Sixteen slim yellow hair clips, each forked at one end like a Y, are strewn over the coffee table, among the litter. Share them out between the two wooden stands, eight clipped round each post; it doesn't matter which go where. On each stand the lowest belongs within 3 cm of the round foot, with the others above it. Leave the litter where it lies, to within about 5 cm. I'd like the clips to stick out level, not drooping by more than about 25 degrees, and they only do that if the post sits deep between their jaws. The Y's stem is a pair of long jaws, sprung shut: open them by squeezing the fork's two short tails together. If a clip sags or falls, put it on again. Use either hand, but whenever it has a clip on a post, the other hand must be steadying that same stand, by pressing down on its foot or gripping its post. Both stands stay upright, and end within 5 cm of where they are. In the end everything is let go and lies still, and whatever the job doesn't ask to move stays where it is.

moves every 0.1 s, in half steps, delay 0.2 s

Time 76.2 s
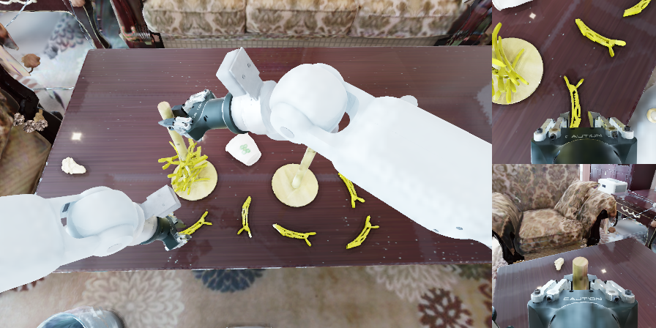C564 R457604327419550529534500594021e590566250 L462673285522596514554500416033e390538238

L499512504500498500475
L499502504500498500475e524478515
L497500503500498500483e522476514
L495500503502500501494
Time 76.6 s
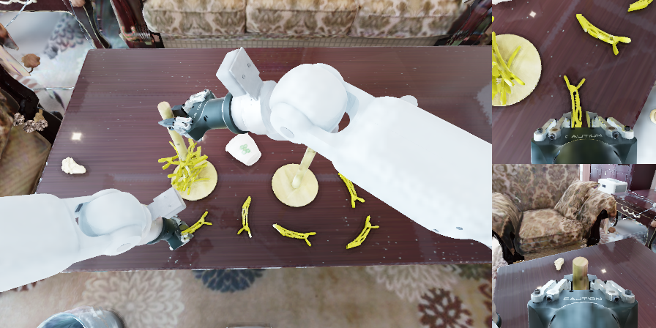C564 R457604327419550529534500594021e590566250 L463677286522597514555499417020e394539241

L494502500500500500494
L497500503500500500494
hold
hold
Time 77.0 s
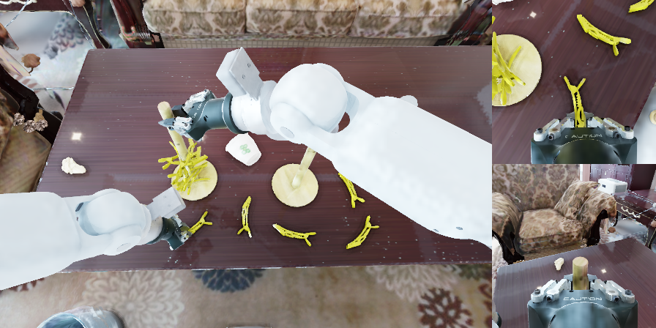C564 R457604327419550529534500594021e590566250 L462677286522596514555500417015e396536243

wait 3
L497486503500506500490
L495472503500510500490
L478470513500530500490
L464476514500548500490e513458500
L447486531503556500490e518468507
